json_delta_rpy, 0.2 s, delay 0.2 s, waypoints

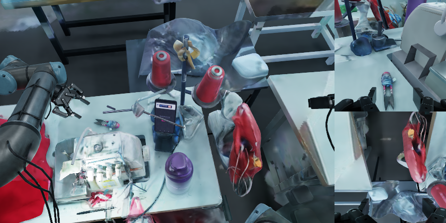R 376 -409 431, 48 1 -88, 0 100 1, 88. L 629 326 102, -39 -71 -58, -88 47 1, 64. Camera 84 55 1019, 47 -6 -88, -13 -99 0

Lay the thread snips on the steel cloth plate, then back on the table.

{"left": {"position": {"x": -0.5, "y": -1.9, "z": 0.3}, "rotation": {"roll": 0.2, "pitch": 0.0, "yaw": -0.3}}}
